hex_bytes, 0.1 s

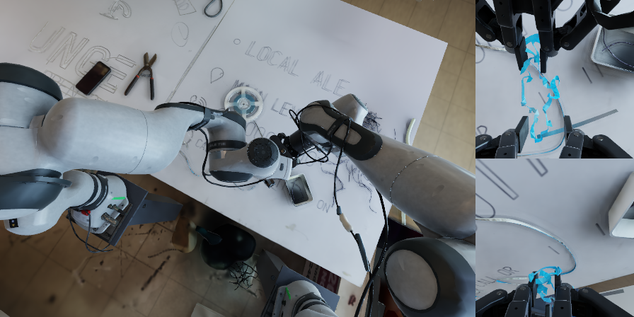R 141 849 204, -57 77 -28, 44 -1 -90, 23. L 84 835 149, 9 99 5, 53 0 -85, 46. Camera 943, 0 97 23, 100 0 0

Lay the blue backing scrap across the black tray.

84A8587CD83A7F3844FFE7DA7C973B8008008007F3
